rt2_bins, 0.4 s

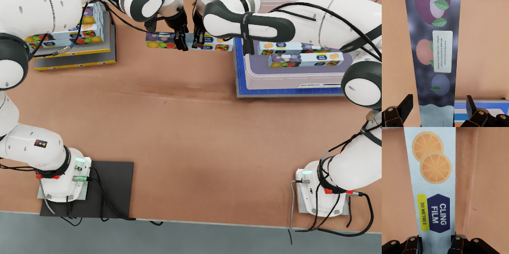R 449 16 281, -1 23 -97, -100 -2 0, 37. L 450 49 280, 0 -26 -97, 100 2 -1, 80. Camera -196 -1 1142, 33 1 -94, 5 -100 0

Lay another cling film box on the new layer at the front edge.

0 128 129 128 128 128 128 255 128 128 128 128 128 128 27
